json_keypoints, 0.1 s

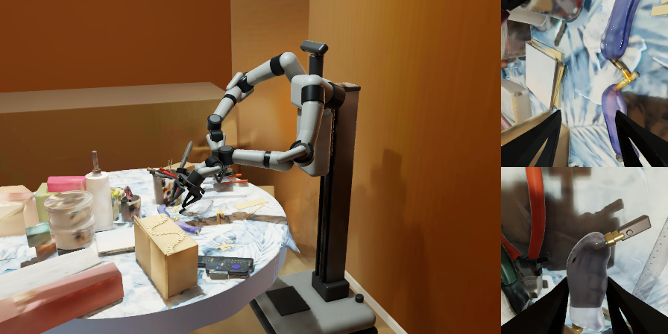R 377 -133 51, 0 0 -100, 9 100 0, 39. L 612 151 94, 64 0 -77, -74 -25 -62, 57. Camera 908 1767 825, -32 -88 -34, -94 34 0
{"right": {"points": [377.4, -133.0, 170.8, 374.6, -162.8, 50.9, 380.2, -103.8, 50.8]}, "left": {"points": [535.7, 151.5, 186.5, 583.8, 141.8, 70.4, 641.0, 161.0, 118.0]}}

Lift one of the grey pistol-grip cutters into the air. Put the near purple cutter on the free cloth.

{"right": {"points": [377.5, -133.0, 170.8, 376.6, -143.2, 50.8, 378.5, -123.3, 50.8]}, "left": {"points": [540.1, 171.0, 184.2, 574.3, 148.0, 64.9, 636.6, 176.1, 103.0]}}
